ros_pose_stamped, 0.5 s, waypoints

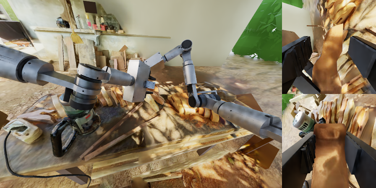R 723 -85 279, 6 80 -59, 71 -45 -54, 37. L 614 -140 281, 56 -67 -49, -49 21 -85, 58. Base. Head -10 37. Camera 252 -11 510, 78 -18 -60, -17 -98 7
right_pose: {position: {x: 0.7225, y: -0.0851, z: 0.2793}, orientation: {x: -0.829, y: -0.329, z: -0.199, w: 0.406}}
right_gripper: {position: 0.0368}
left_pose: {position: {x: 0.6138, y: -0.1401, z: 0.2812}, orientation: {x: -0.392, y: 0.770, z: -0.491, w: 0.115}}
left_gripper: {position: 0.0582}
base: {forward: 0.0000, left: 0.0000, turn_left: 0.000}
head: {pan: -0.169, tilt: 0.641}

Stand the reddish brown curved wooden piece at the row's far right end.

right_gripper: {position: 0.0278}
left_pose: {position: {x: 0.6158, y: -0.0920, z: 0.2784}, orientation: {x: -0.591, y: 0.668, z: -0.452, w: 0.026}}
left_gripper: {position: 0.0581}
head: {pan: -0.166, tilt: 0.638}
